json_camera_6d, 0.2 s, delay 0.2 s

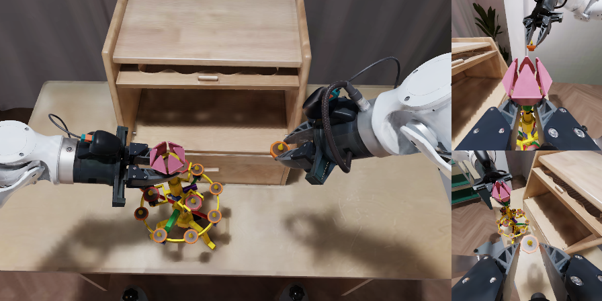R 95 0 579, -59 18 79, 41 -78 48, 34. L -99 33 631, 94 10 34, 10 85 -51, 19. Camera 861, 0 -52 -85
{"right": {"position": [0.095, 0.000, 0.579], "rotation": [-0.697, -0.606, -0.383, 0.412, -0.776, 0.478], "gripper": 0.034}, "left": {"position": [-0.099, 0.033, 0.631], "rotation": [0.340, -0.514, -0.788, 0.097, 0.852, -0.514], "gripper": 0.019}}

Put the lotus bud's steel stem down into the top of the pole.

{"right": {"position": [0.095, 0.000, 0.579], "rotation": [-0.697, -0.606, -0.384, 0.411, -0.776, 0.478], "gripper": 0.000}, "left": {"position": [-0.099, 0.034, 0.632], "rotation": [0.340, -0.520, -0.783, 0.098, 0.848, -0.521], "gripper": 0.030}}
